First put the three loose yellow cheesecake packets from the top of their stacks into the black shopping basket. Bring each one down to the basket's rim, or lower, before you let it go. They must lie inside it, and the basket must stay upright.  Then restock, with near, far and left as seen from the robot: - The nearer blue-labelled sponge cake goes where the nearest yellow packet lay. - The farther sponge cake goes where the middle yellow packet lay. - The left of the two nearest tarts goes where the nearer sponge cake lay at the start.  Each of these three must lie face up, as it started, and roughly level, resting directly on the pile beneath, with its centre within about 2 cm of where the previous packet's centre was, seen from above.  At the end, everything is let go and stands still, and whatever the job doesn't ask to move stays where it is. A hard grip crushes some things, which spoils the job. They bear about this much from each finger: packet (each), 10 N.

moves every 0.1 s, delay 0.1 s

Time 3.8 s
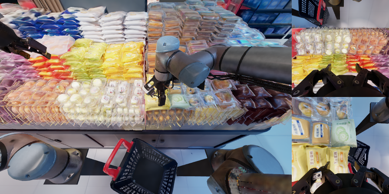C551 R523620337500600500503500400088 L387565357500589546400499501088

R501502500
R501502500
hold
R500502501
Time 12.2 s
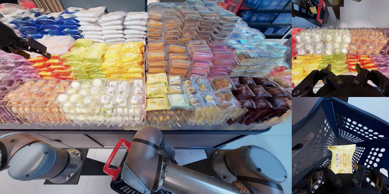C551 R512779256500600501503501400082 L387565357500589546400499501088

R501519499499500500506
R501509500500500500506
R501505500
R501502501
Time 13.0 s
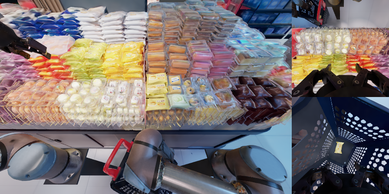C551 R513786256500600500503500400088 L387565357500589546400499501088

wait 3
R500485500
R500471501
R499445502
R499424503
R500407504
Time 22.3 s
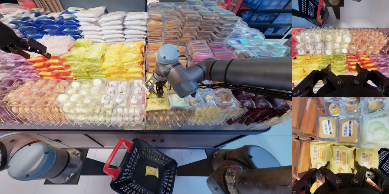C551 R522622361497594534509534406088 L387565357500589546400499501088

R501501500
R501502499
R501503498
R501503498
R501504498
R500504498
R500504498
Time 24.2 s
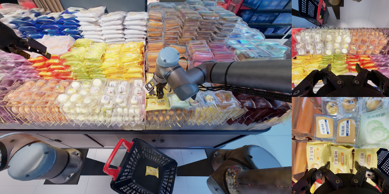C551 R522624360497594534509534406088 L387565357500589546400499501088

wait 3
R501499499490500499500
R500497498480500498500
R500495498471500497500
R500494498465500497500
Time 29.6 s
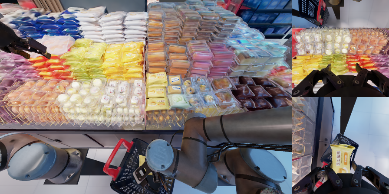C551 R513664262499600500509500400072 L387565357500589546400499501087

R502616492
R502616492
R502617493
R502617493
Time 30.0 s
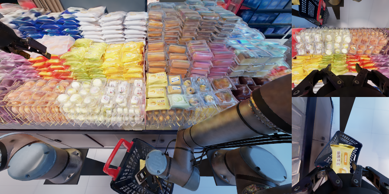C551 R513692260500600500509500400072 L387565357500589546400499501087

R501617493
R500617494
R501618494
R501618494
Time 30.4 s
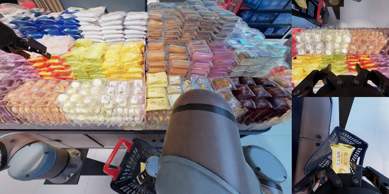C551 R513720259500600500509500400072 L387565357500589546400499501087

R501618494
R501619493
R501619493
R501615494
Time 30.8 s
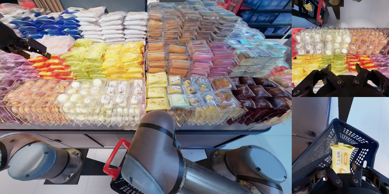C551 R512748258500600500509500400072 L387565357500589546400499501087

R501612494
R501596495
R501582495
R501557496500500499516
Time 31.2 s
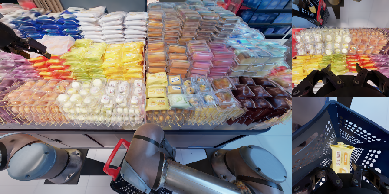C551 R512774256500600500509500400072 L387565357500589546400499501087

R501536497500500499516
R501520498500500499516
R501510499500500500516
R501505499
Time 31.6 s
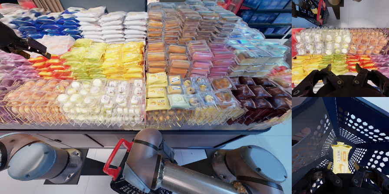C551 R512784256500600500509500400087 L387565357500589546400499501087

R501503500
hold
hold
hold
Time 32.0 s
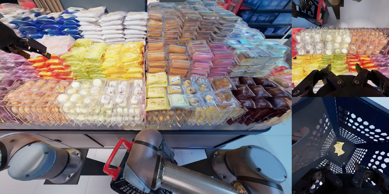C551 R513786256500600500509500400087 L387565357500589546400499501087

hold
hold
hold
hold
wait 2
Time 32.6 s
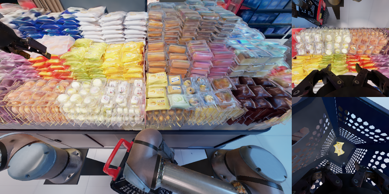C551 R513786256500600500509500400087 L387565357500589546400499501087

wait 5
R500485500
R501470501501500500500
R501444502502500500500
R502422503503501500500
R501404504504501500500
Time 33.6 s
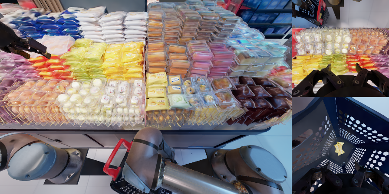C551 R513779256500600500509500400087 L387565357500589546400499501087

R502392504504501500500
R503385504504501500500
R504382504504501500500
R504381504504501500500
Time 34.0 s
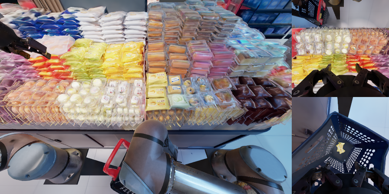C551 R512754257500600503508504400087 L387565357500589546400499501087

R504380504504501500500
R504380504504501500500
R505380505505501500500
R505381505505501500500
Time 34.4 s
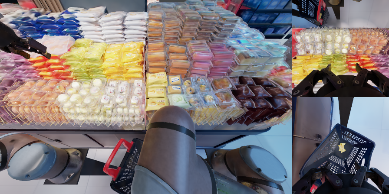C551 R512725258500600507507507401087 L387565357500589546400499501087

R505381504505500500500
R505381504504500500500
R505380504504500500500
R505380504504501500500
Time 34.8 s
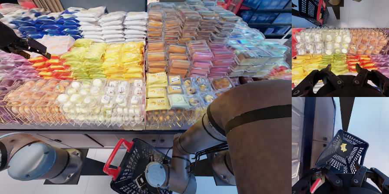C551 R513696260500599511507511401087 L387565357500589546400499501087

R505380504504501500500
R505380506504501501500
R504379507505501501500
R505380514505501501500
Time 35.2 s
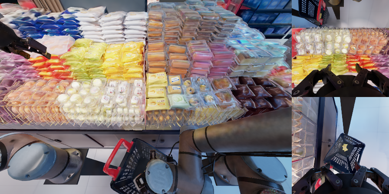C551 R513668261500599514506514401087 L387565357500589546400499501087

R505381520505501500500
R506385532506501500500
R506388543506501500500
R507397558505501500500
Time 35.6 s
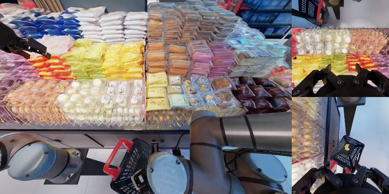C551 R514639266499598518505518402087 L387565357500589546400499501087

R508405570505501501500
R509419584504501501500
R509431594503501500500
R509447604503501500500
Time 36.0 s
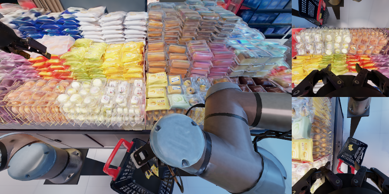C551 R516616282499598522505522403087 L387565357500589546400499501087

R510460611
R510473615503500500500
R510484618
R509491620503500500500
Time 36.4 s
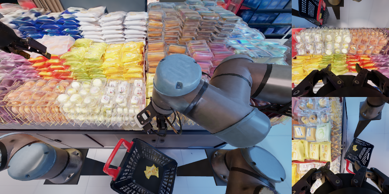C551 R518606307499597524504524403087 L387565357500589546400499501087

R509495621
R509498622502501500500
R509499622502501500500
R509500619
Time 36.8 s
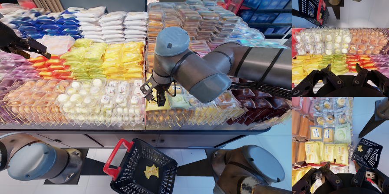C551 R520604336500597526504526404087 L387565357500589546400499501087

R509501616502501501500
R508506602
R507511589502500501500
R505521569
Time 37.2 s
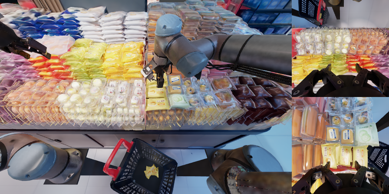C551 R522604363499596528503528404087 L387565357500589546400499501087

R503529554
R502525535
R501519522
R500511512
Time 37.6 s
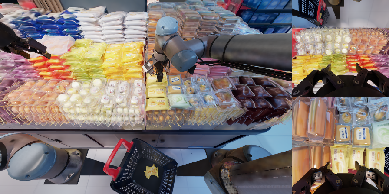C551 R523609377499596529503529404087 L387565357500589546400499501087

R500506506
R500504504
R500502502
R500502502
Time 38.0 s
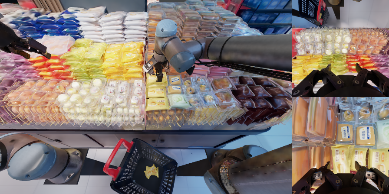C551 R523611379499596529503529404087 L387565357500589546400499501087

hold
hold
hold
hold
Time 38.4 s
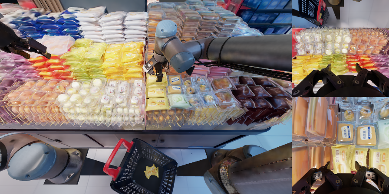C551 R523612379499596529503529404087 L387565357500589546400499501087

hold
R500506501
R500513504
R500519505
R500524506
R500520505
R500514503
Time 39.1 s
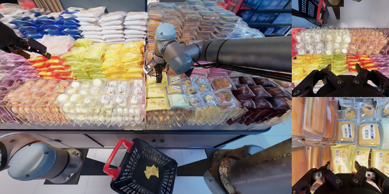C551 R523615381499596529503529404087 L387565357500589546400499501087

R500509502500500499487
R500505500500500499487
R501503500500500499487
R500501499
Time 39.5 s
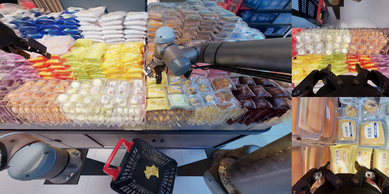C551 R523617382499596529503529404081 L387565357500589546400499501087

R500492496
R500483493
R500470490
R500457488
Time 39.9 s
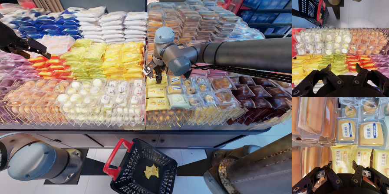C551 R523617381500596529503529404075 L387565357500589546400499501087

R500463490
R500472492
R500482495
R500489497
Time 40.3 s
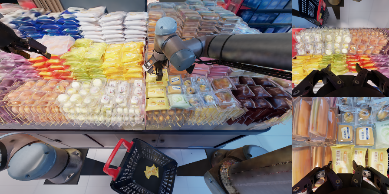C551 R523609378500596529503529404075 L387565357500589546400499501087

R500494499
R500498500
hold
R500503501
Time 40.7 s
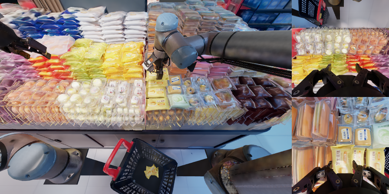C551 R523606378500596529503529404075 L387565357500589546400499501087

R499503501
R499503501
R500503501
R500504500
R500503500
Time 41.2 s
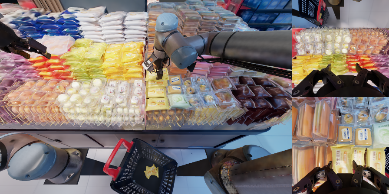C551 R523606378499596529503529404075 L387565357500589546400499501087

hold
hold
hold
hold
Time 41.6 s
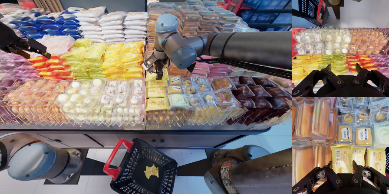C551 R523607378500596529503529404075 L387565357500589546400499501087

hold
R499499485
R498499470
R497498443
R495497421
R494498403
R494498392
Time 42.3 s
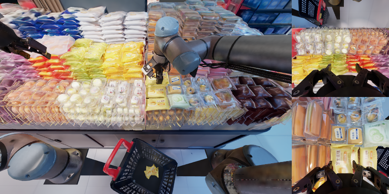C551 R522607367500596529503529404075 L387565357500589546400499501087

R494498386
R494498382
R494499381
R494500380
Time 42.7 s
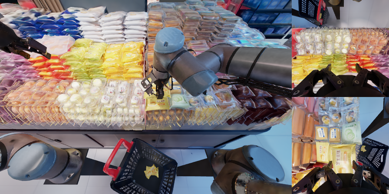C551 R520606340500596529503529404075 L387565357500589546400499501087

R494505380
R494509381
R495519383
R495528385
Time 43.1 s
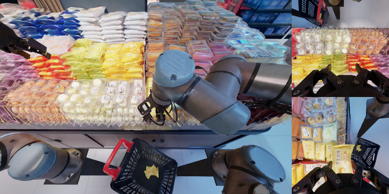C551 R518607311500596529503529404075 L387565357500589546400499501087

R495543391
R495556397
R495571409499500501500
R496584419496500500500
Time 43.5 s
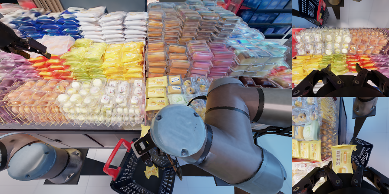C551 R516616284500596529503529404075 L387565357500589546400499501087

R497596434495500500500
R498604445493500500500
R498611459493500500500
R499614470493500500500
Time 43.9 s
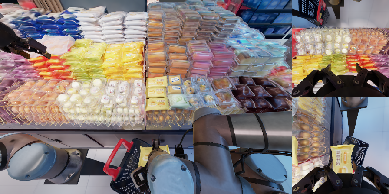C551 R514639267500597525503525403075 L387565357500589546400499501087

R500617480494500500500
R501618486494500500500
R501619490494500500500
R501620492494500500500
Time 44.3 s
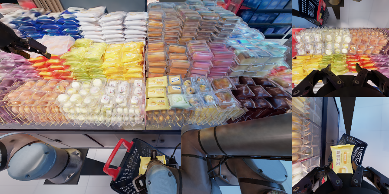C551 R513667262500598520503520402075 L387565357500589546400499501087

R501620493494500500500
R501620493494500500500
R501620494494500500500
R501620494494500500500
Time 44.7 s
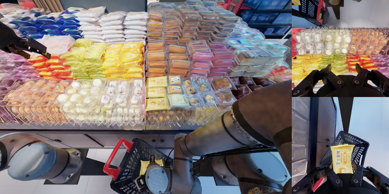C551 R513696260500599515503515401075 L387565357500589546400499501087

R500620494494500500500
R500621494494500500500
R500621494494500500500
R500622494495500500500
